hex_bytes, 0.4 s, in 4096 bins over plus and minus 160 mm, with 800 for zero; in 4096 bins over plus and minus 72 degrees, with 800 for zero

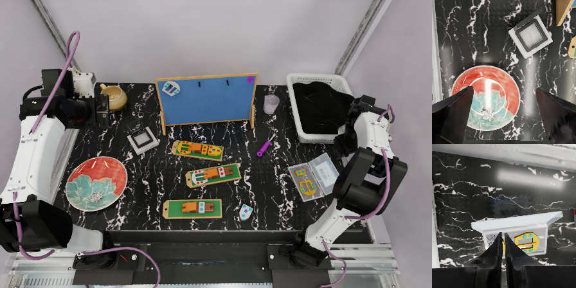R 461 769 443, 36 93 3, 17 -3 -99, 0. L -363 639 478, -1 78 62, 100 0 2, 77. Camera 889, 2 84 54, 100 -2 0

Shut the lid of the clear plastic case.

8878B2AFE7FF81180FFFF800800800800800800139
